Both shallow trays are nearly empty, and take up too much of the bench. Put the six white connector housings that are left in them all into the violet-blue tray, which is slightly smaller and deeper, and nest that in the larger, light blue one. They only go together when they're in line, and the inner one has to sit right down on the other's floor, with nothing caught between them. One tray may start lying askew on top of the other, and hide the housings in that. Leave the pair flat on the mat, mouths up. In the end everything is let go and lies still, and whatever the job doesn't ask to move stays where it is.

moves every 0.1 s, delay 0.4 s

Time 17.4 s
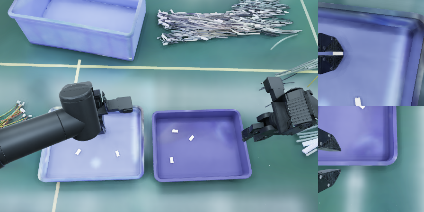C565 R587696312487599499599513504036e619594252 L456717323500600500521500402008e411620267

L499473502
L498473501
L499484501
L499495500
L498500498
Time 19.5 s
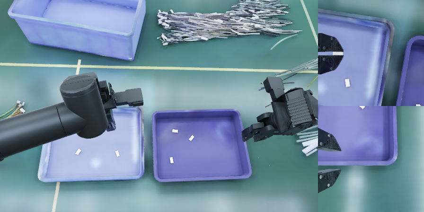C565 R587696312487599499599513504036e619594252 L471701321508600501521499402008e413617269

L531501494500500497492
L539500491500500496492
L525500495500500497492
L524501495499500497492
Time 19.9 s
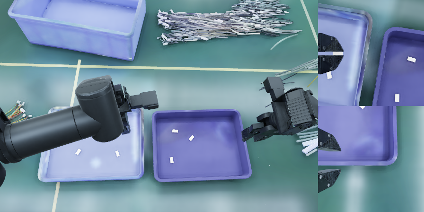C565 R587696312487599499599513504036e619594252 L484701318513599501521498402008e420621270

L531501495500500496492
L539500492500501495492
L523500494
L523501495500499497492
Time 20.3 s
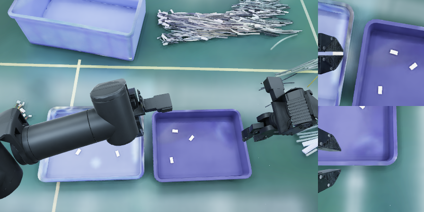C565 R587696312487599499599513504036e619594252 L494701317516599501521497402008e426623271

L531502495501499496492
L536502492500501496492e521503501
L526511495e517503500
L516517500500500498492
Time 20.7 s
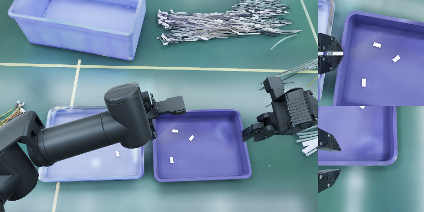C565 R587696312487599499599513504036e619594252 L505701314521598501521497402008e433626271

L510517497
L504516498
L504514500
L501514500
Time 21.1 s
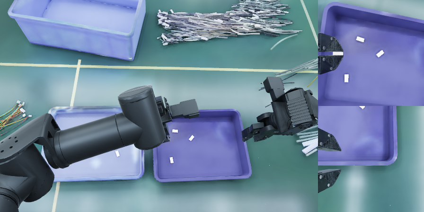C565 R587696312487599499599513504036e619594252 L517704312526597501520496402008e439628270

L501511499
L501509500
L502508500e501497502
L502508500e501497503
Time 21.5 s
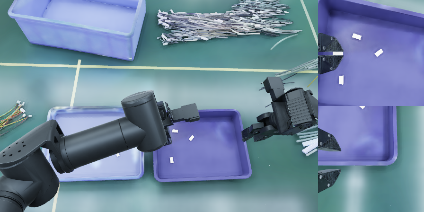C565 R587696312487599499599513504036e619594252 L517710312526597501520495402008e441631268

L500506502
L501506500
L501504499500500500518
L502502499500500500518
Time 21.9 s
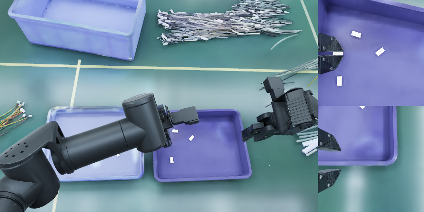C565 R587696312487599499599513504036e619594252 L518714312526597501520495402008e441631268

L502501500501500500515
L502501500501500500506
hold
hold
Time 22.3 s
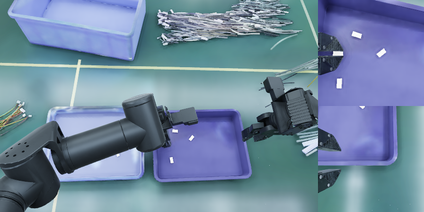C565 R587696312487599499599513504036e619594252 L517715312526597501520495402020e441631268

hold
hold
hold
hold
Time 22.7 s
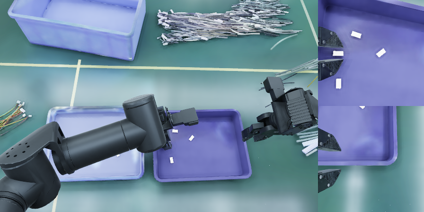C565 R587696312487599499599513504036e619594252 L517715312525597501521496402025e442630269

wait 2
L500482500499499502500
L499464500499498504500
L497460501501498503513
L489468499501498503513
L475483495500498504510
L467492494500498504500
L464496498500497504500
L465497497500497504500
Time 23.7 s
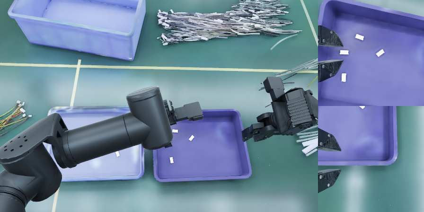C565 R587696312487599499599513504036e619594252 L514702310519598501524496403035e439625272

L464499494500498504500
L462499495500498504500
L476499496
L476499496500499503500
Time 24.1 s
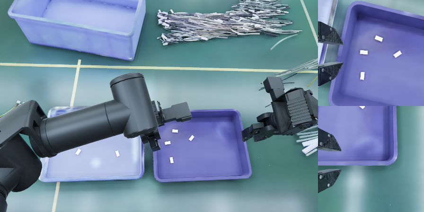C565 R587696312487599499599513504036e619594252 L502701307515599501528497404037e432620274

L469500492500498503500
L462500494500497504500
L476500495
L478500496500499502500
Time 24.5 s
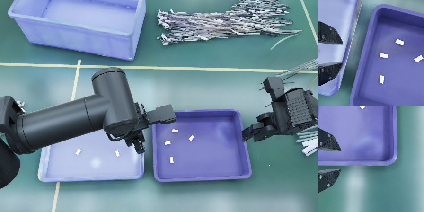C565 R587696312487599499599513504036e619594252 L489701304510599501530498405037e422616273

L476502494500499503500e484488498
L475502495499498503500e485486499
L479501497
L487500498500499501500
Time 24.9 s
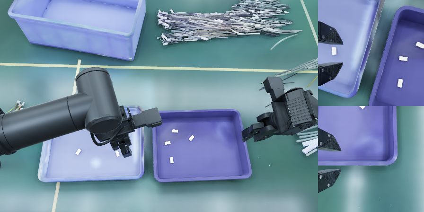C565 R587696312487599499599513504036e619594252 L480701303507600501533499405037e415613272

L494505498500499502500
L497508498e502489505
L497509497e501485506
L492506502501499502500
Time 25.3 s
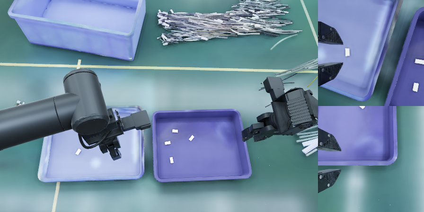C565 R587696312487599499599513504036e619594252 L471702301503600501535500406037e411610272

L494506500
L496507498499499501500e503491504
L496508498e504488506
L495504502
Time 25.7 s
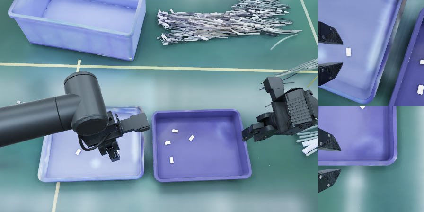C565 R587696312487599499599513504036e619594252 L470705301502600501535501407037e411607273

L497502500
hold
hold
hold
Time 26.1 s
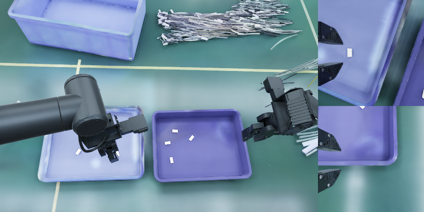C565 R587696312487599499599513504036e619594252 L469708300501600500536500407037e411605273

L506508503500498501500
L511516505500497501500
L510519501
L504517500e510500504
L501514499e507496504
L498510501
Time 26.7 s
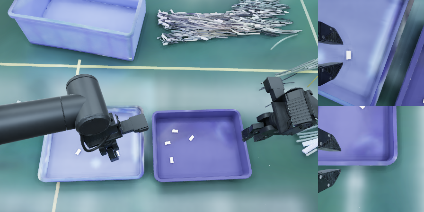C565 R587696312487599499599513504036e619594252 L471712302500600501538501408037e414606274

L499505501500500501462
L500501499500500500462
L500500498500500500473
L500501498499500500481
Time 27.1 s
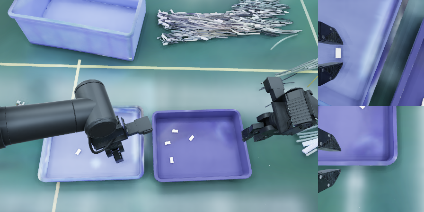C565 R587696312487599499599513504036e619594252 L472716302500600500539500408037e417607275

L500501499499500500481
L500500499500500500481
L500490499
L500479499
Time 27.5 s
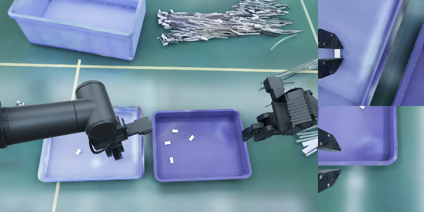C565 R587696312487599499599513504036e619594252 L472717302500600500539500408019e417607275

L500473503
L500473504
L500484502e499484503
L500493503e501489503
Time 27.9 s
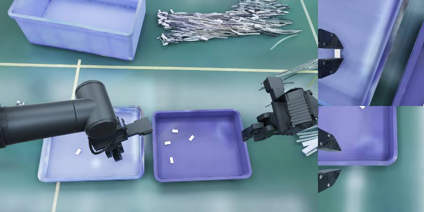C565 R587696312487599499599513504036e619594252 L472713301500600500539500408019e417605276

L498499502
hold
hold
L507489501500500497490
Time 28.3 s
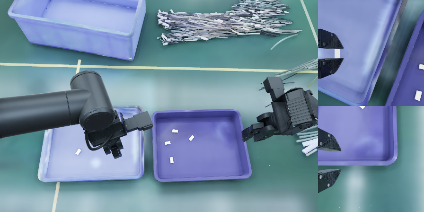C565 R587696312487599499599513504036e619594252 L472707302500600500539500408019e415601276

L514479502500500494490
L526484504501500492490
L534493504501500492490
L535498501500500493490
L536499501499500493490
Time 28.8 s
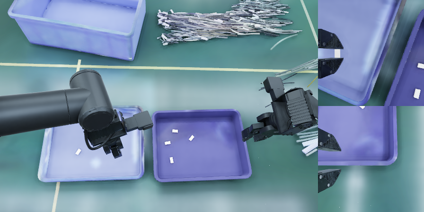C565 R587696312487599499599513504036e619594252 L476702302505600501539499408019e416600277

L537500501499500493490
L537500503500500493490
L524501502500499495490
L525500502500499495490
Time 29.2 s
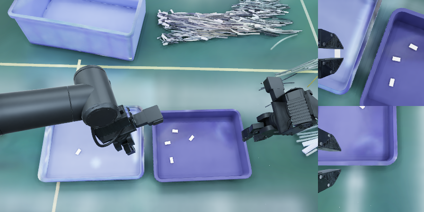C565 R587696312487599499599513504036e619594252 L488701303514599501538495408019e418600278

L532500502500500494490
L539500501500501492490
L524501501500500495490
L524501501500499495490
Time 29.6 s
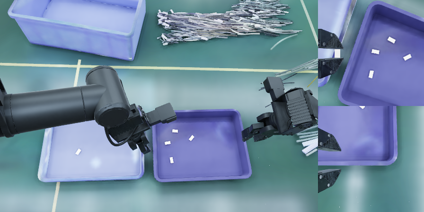C565 R587696312487599499599513504036e619594252 L500701305522598501539493408019e423602279

L532500503500499494490
L537500502500500493490
L530510502500500494490
L520518501500500496490e512519495
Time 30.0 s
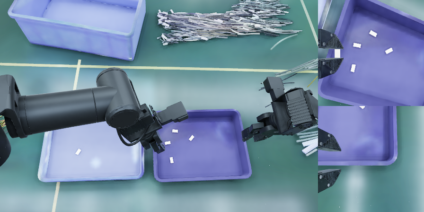C565 R587696312487599499599513504036e619594252 L512701305530595502538490408019e428605279

L511517498e508517495
L506514497
L503514499
L500514500
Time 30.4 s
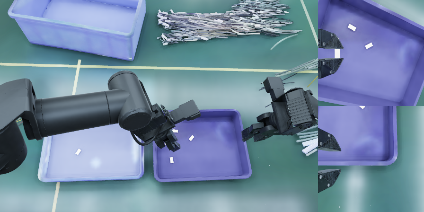C565 R587696312487599499599513504036e619594252 L524704307538593503536488408019e434609279

L500512498
L500509499
L500508499
L500508500
